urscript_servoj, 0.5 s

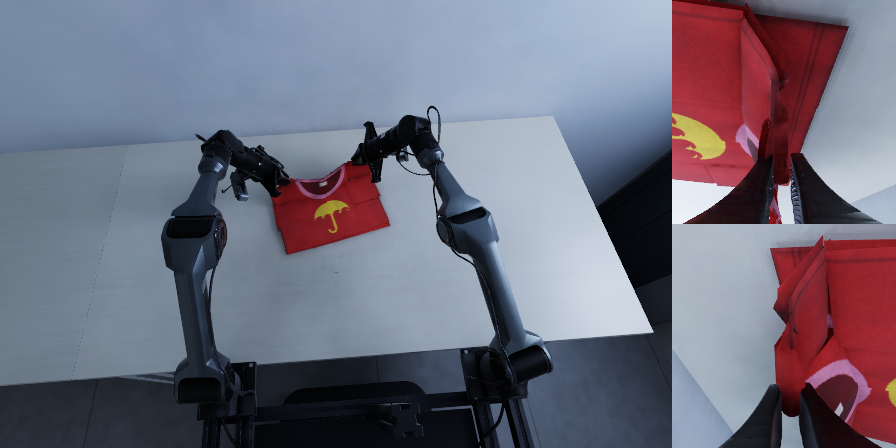R joints 17 159 -154 31 69 92, 559 -38 84, 23 56 -80, -95 -4 -30, 11. L joints -2 141 -117 -37 68 -96, 512 168 82, 12 -54 -84, 95 29 -5, 11. Camera -48 46 897, 45 -1 -89, -6 -100 -2
servoj([0.2941, 2.7685, -2.6809, 0.5450, 1.1986, 1.5977]) # right
rq_move(226) # right
servoj([-0.0309, 2.4635, -2.0461, -0.6400, 1.1793, -1.6784]) # left
rq_move(226) # left

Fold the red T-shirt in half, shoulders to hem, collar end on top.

servoj([0.2941, 2.7626, -2.6700, 0.5450, 1.1986, 1.5977]) # right
rq_move(255) # right
servoj([-0.0305, 2.4552, -2.0368, -0.6430, 1.1732, -1.6742]) # left
rq_move(255) # left
